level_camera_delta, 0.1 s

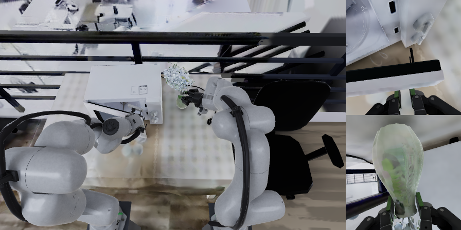R 55 1064 856, -76 38 53, -57 1 -82, 43. L -207 1032 588, 14 87 48, 96 0 -29, 19. Camera 1201, 0 84 55, 100 0 0

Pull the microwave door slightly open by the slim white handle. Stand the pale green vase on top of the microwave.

R501496499500500500460 L501500497500500500481
